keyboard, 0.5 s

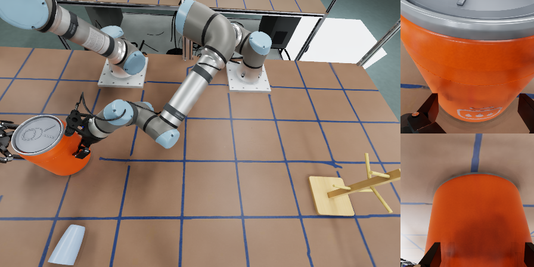R -617 699 315, 74 67 7, -8 -1 100, 88. L -446 699 329, -74 67 -7, -10 0 100, 88. Camera 817, 5 87 50, 100 -6 0

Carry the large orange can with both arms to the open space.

R> d5 f1 w1 L> a5 f1 s1
